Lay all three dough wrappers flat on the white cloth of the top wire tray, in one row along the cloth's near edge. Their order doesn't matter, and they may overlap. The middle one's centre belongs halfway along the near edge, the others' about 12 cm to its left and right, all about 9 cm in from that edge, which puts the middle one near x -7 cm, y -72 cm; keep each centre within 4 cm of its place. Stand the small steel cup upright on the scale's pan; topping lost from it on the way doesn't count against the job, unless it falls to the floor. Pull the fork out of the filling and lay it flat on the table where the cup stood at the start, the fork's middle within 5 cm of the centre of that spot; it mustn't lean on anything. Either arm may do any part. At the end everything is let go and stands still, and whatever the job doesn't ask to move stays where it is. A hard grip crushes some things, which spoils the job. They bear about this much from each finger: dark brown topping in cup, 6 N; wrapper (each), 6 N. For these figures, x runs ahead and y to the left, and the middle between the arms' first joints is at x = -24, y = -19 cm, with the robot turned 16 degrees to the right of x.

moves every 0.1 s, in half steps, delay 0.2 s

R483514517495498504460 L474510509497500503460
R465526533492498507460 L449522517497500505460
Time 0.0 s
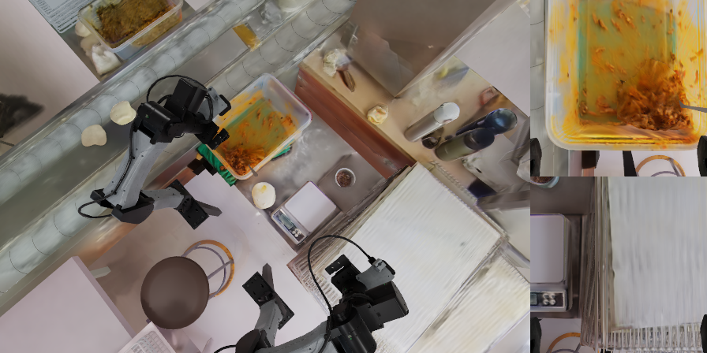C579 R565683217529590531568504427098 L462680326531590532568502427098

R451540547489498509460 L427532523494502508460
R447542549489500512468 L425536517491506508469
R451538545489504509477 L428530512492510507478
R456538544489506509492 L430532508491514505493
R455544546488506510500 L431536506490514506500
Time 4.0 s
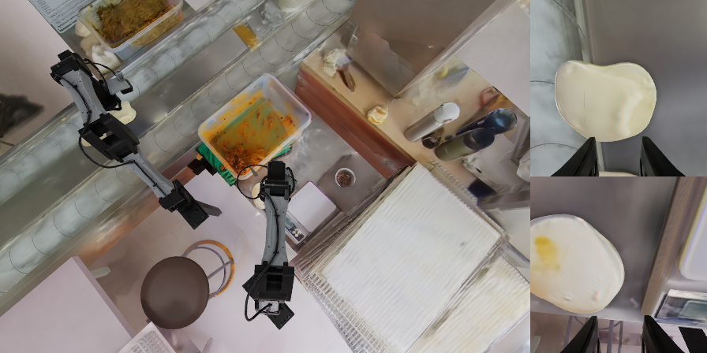C579 R509737269496600497578501437028 L354723365494600507563510423028

L496512483489500494500
L500512482489500494500
L503510479491500492500
L506510479491500492500
L504510480491500492500
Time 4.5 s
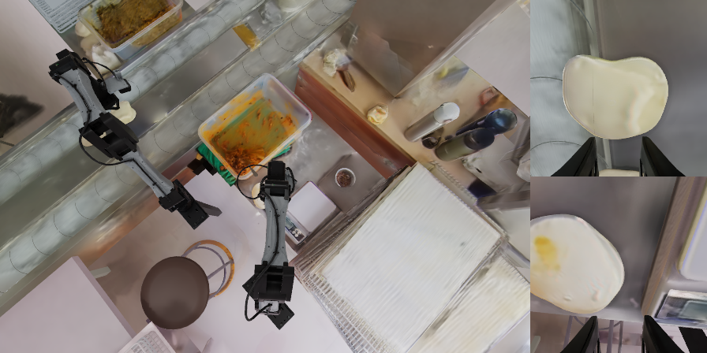C579 R509737269496600497578501437028 L353723365493600507563510423028

L506510479491500492500
L505508485492500494500
L505506490495500497500
L505502496
hold
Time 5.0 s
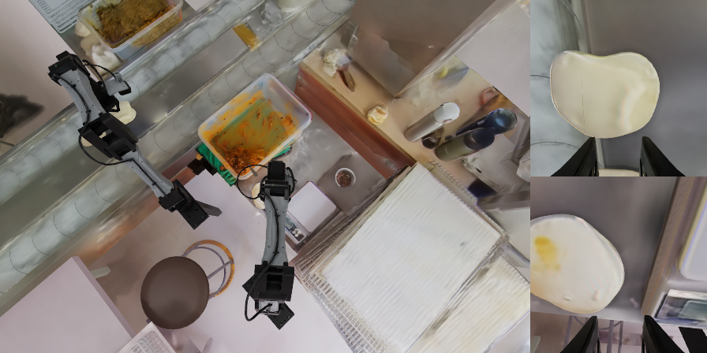C579 R509737269496600497578501437028 L353725363495600503563506423028

hold
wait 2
R498526501500494500500 L505522485499510498500
R500552503500488500500 L511546470497520497500
R498572504502486499500 L513564460497526497500
R498578513503484500500 L503552466505528503500
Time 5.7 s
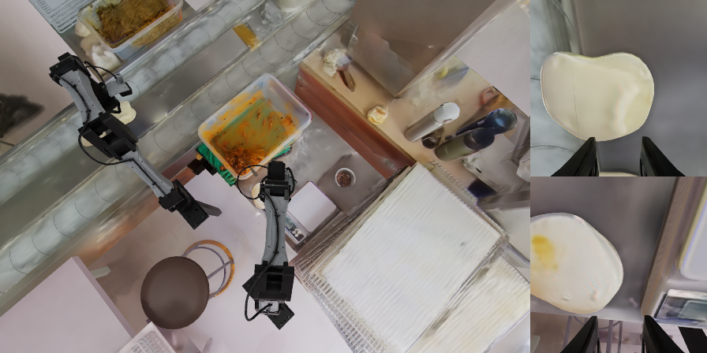C579 R509739269496600496578501438028 L354728361498600500562501421028

R497572518506488500500 L489530491515522508500
R499560520507490499500 L485522507518514511500
R499538520507492499500 L485506516515508511500
R499522520507494499500 L485506516512504508500
R499512517506494500500 L485506516511502506500
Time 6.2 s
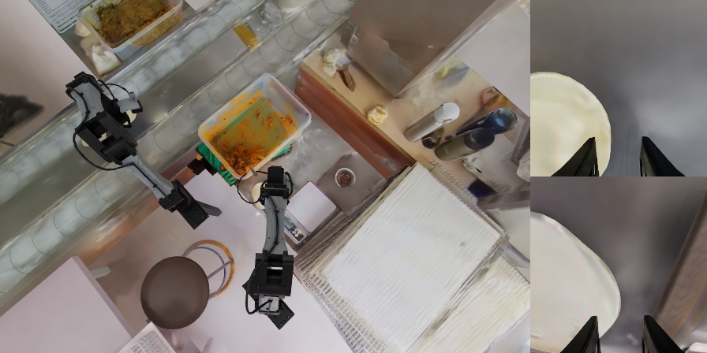C579 R509751267495600494581500442028 L357740353501600495551495414028

R498510510 L488504513508500506500
R497510505 L489506512508500506500
R498510504 L489504512508500506500
R498510504 L489504512508500506500
R500508503 L489504512507500505500
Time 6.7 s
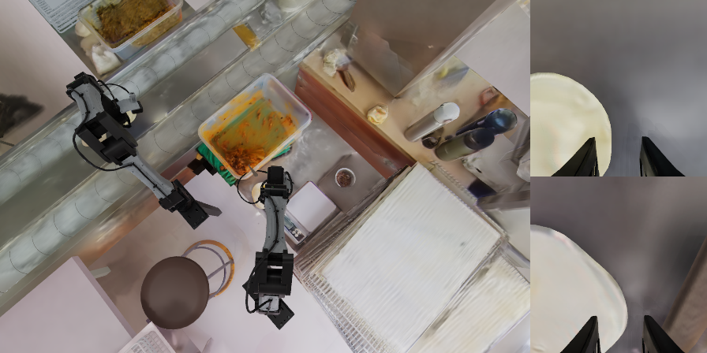C579 R509752269496600497582502443028 L357740354501600496550496413028

R498506501500498500481 L489504512507500505481
R498502501500500500481 L491504511505500503481
R500502500499500498489 L496502501501500502490
L502502493
L502502493
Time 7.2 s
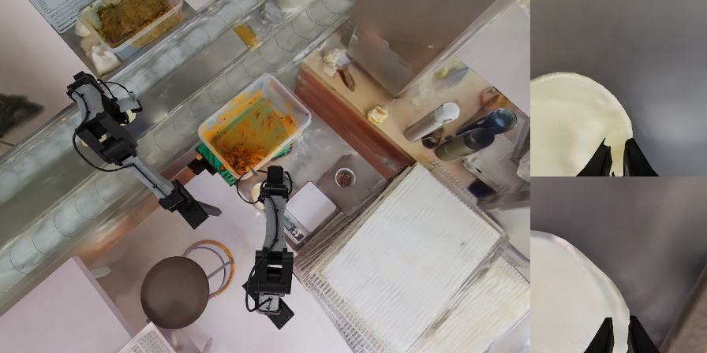C579 R509753270495600497583502444010 L356741356498600501550502413010

L502502493
R503472497 L496472501
R503440497 L489442509
R503412500 L483412520
R506392500 L489398518
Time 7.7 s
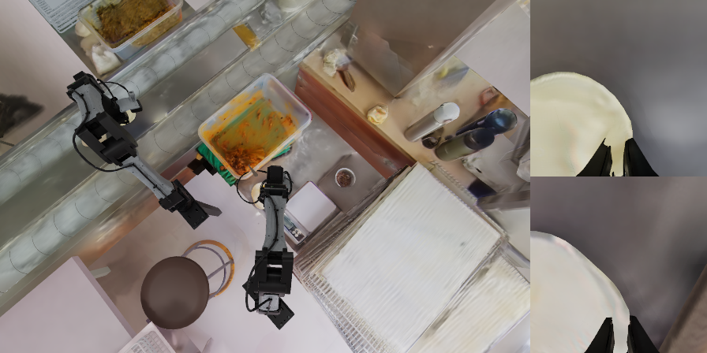C579 R509752269495600496583502444010 L354739357497600502550503413010

R505412496 L506430498491500492500
R503434492 L521468479487500488500
R503452492 L529498467483500486500
R505462496507500499500 L525504473487500488500
R504462502509500498500 L520500480489500491500
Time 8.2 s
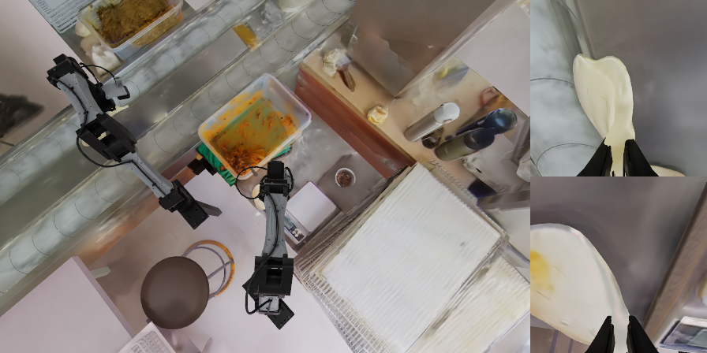C579 R509744270495600494583501444010 L350726363493600506550508414009

R505464506510500499500 L518500484491500492500
R505476506507502499500 L515498487492500494500
R502490506 L510496494
R503500503 L507492499
R504504502 L504492502
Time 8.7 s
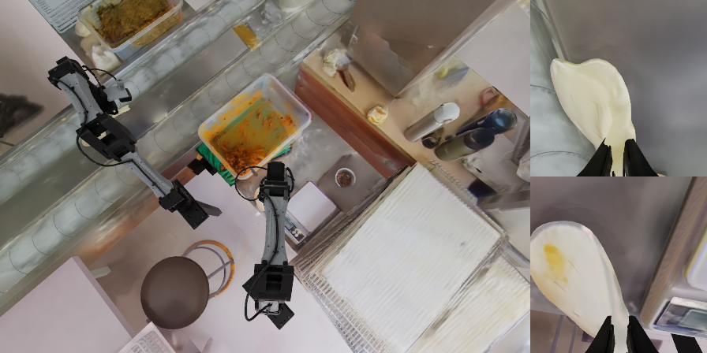C579 R509739269496600497583502444010 L352727360498600500550501413009

R503504503 L503496503
R501504502 L501498504
L501498504
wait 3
R500458500506500500500 L494458508512500508500
R500414500514500498500 L489416515524500516500
R500374503523500499500 L486374520535500525500
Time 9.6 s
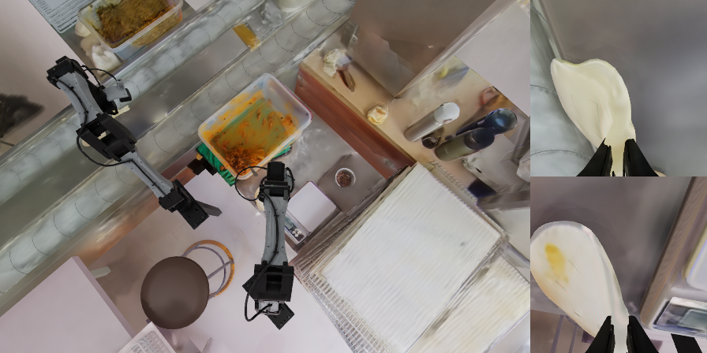C579 R509738270496600497583502444010 L352726359498600500550501413009

R500348500528500499500 L487342525543500532500
R502346496528500499500 L507326523547500530500
R502358490523500499500 L528332521545500527500
R513388475514502498500 L551376514536502517500
R527410464509502498500 L563414512526502509500
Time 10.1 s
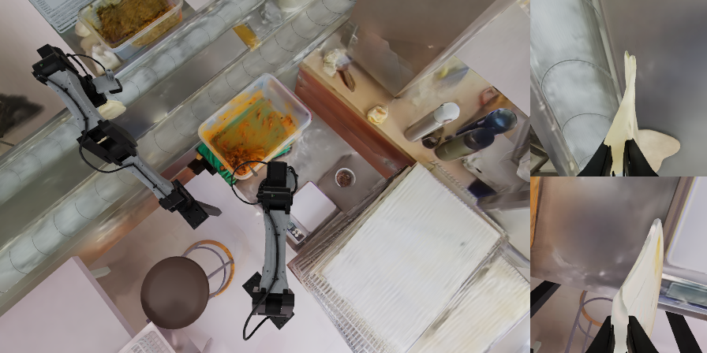C579 R509714272497599514583511445010 L351706362485597517549522416009

R534430457506504498500 L561446506518502503500
R549448447505504496500 L565466502514500498500
R558462442503504495500 L574472500512500495500
R564472437500502494500 L585470498513500494500
R566488435498502494500 L591464501516500494500
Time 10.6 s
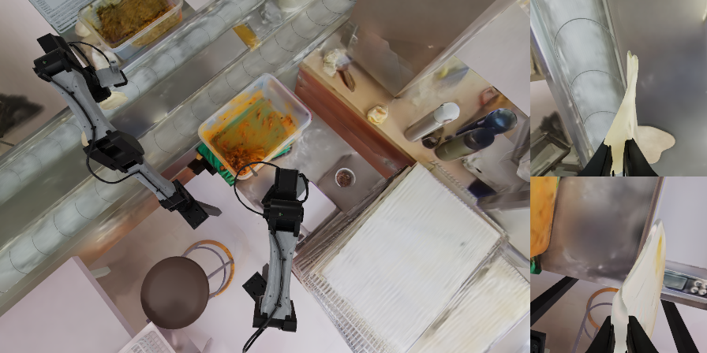C579 R515698266499598521581514443010 L363694362482595526546531417009

R566502438495500494500 L592464497516500494500
R564508440493500495500 L588468498515500493500
R565508441495500494500 L588470498515500493500
R565504441495500494500 L588474498513498491500
R563504441498498494500 L588476495512498490500
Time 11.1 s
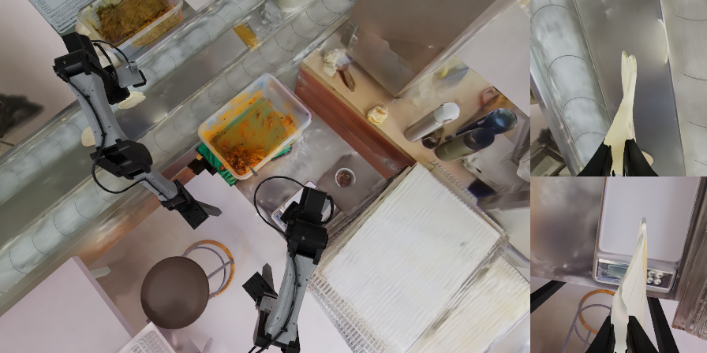C579 R531695253503598519577510437010 L383691361487595528545531416009

R564504442498498494500 L590474494512498490500
R563506441496498495500 L590476491512498490500
R564504445496498495500 L590476491511498488500
R561506445496498495500 L592478490511498488500
R560506443496496495500 L590478491511498488500
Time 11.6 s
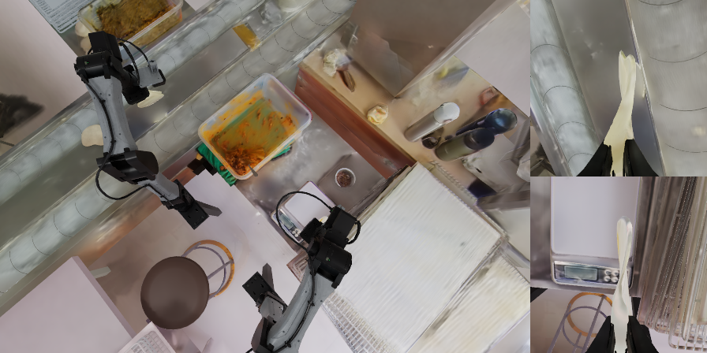C579 R544695241507598517573506432010 L399689360492595530544530416009

R560506443496496495500 L590480488510498487500
R561504445498496494500 L587478488510496487500
R561506445496496495500 L587478488510496487500
R562506446496496495500 L588478485508496488500
R563506448498496494500 L588480482508496488500
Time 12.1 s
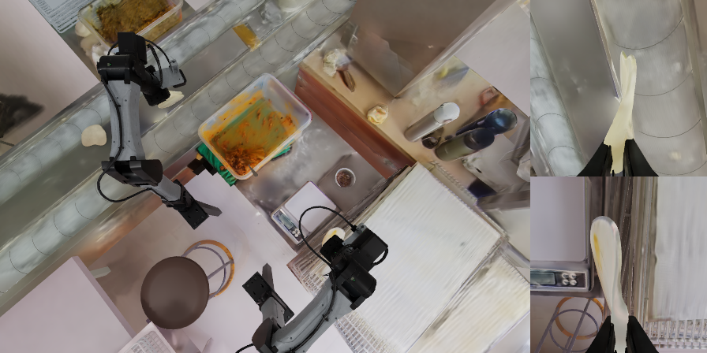C579 R558696227511599513570502428010 L419686358499595531544529415009

R566506451498496494500 L584480481508496488500
R570506453498496494500 L581478478508496488500
R576508456498498494500 L578478475508494488500
R580506458498498494500 L579478472508494488500
R581506456499498493500 L577478470508494488500
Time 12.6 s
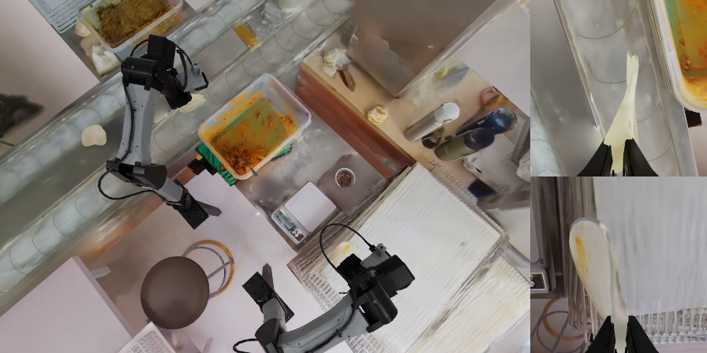C579 R569696215513599510566499425009 L436685354504595530543526414009

R581504456499498493500 L573480469508494488500
R580504455498498491500 L572480467505494488500
R581506456498496491500 L569482464505494488500
R581506454498498491500 L569484464505494488500
R583510452499498493500 L570482461505496488500
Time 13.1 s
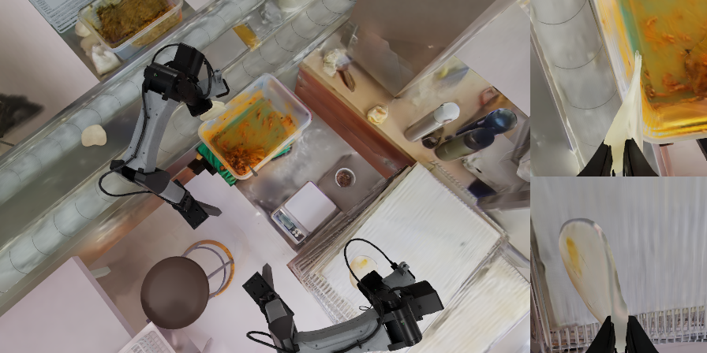C579 R584696202516598506562494422009 L455685346511595528543521412009

R584512451498498494500 L568482460505496488500
R580520449 L567482458504494486500
R578526449497496497500 L565482459504494486500
R572536449497496503500 L567482461504494486500
R569542451497494503500 L570482461504494486500
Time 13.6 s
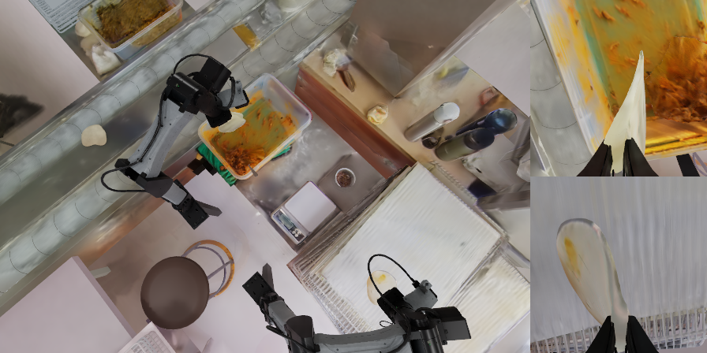C579 R597698190518598502559491420009 L470685337516596524542516411009

R566550451497494505500 L572482464503494485500
R561554448497494505500 L575484467503494485500
R562554446498494504500 L577488470503494485500
R561556445498494504500 L580492468501496486500
R559560446500492506500 L582490469503496485500
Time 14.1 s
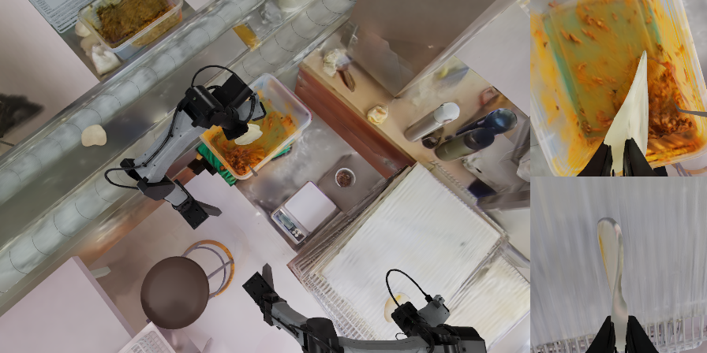C579 R607705180515599499559491420009 L482684327521595522541511410009

R558568448498492507500 L584486472503494482500
R555570450499492508500 L587486472503494482500
R555566447500492506500 L589486471501496480500
R553564449501494504500 L590490473503496482500
R548566451501494504500 L589494471501496483500
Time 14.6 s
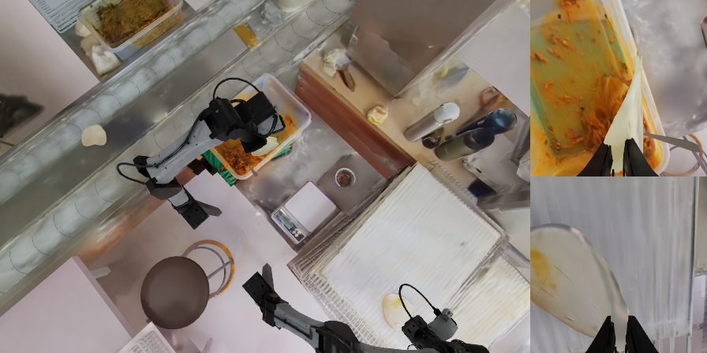C579 R618716166512599497559491420009 L498685316526595517540505409009

R541568462501494507500 L589498471501496483500
R533570471502494509500 L590502470500496484500
R522552486504494507500 L587510470500496487500
R508536493504494507500 L587516470500496487500
R502522499504496505500 L581528472499496490500
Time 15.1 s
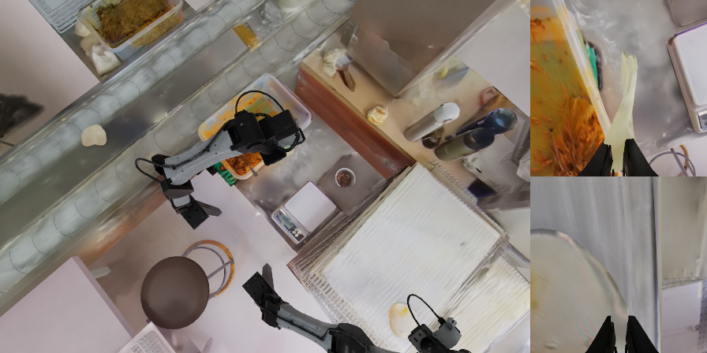C579 R626726158509600496560492421009 L513688307528595513539501408009

R501516502503496503500 L577534473499498493500
R501518502 L573542477499498496500
R501518502 L571548478499498498500
R501518502 L565552478497498500500
R501518502 L561554476498498501500
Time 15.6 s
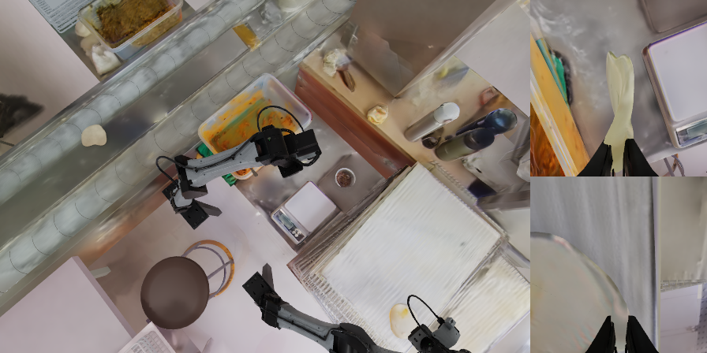C579 R626726158509600496561492421009 L523697300524597509538498408009

R501516502 L559554470498498501500
R501510502 L557552464498498501500
R501506502 L554548456498498501500
L550546451497498500500
L548544445497498500500
